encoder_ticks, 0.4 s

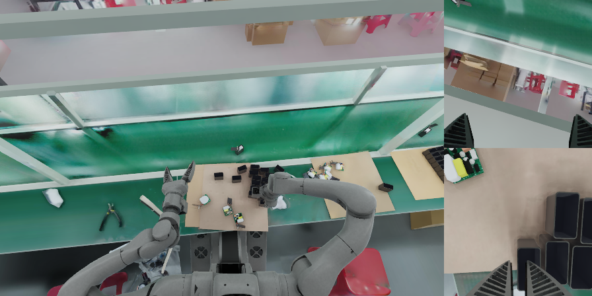R joints 35 -50 -133 -128 66 -61 24, 385 -198 67, 1 0 -100, 99 -11 1, 15. L joints 137 79 -61 -164 59 -1 -70, 475 230 371, 94 0 -35, -10 95 -28, 119. Camera 39 36 1324, 49 0 -87, 0 -100 0
2445,1478,539,587,2800,1355,2318,15,3602,2942,1356,185,2718,2036,1253,119

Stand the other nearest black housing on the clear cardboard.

2425,1483,534,593,2791,1366,2309,0,3602,2942,1356,185,2718,2036,1253,119
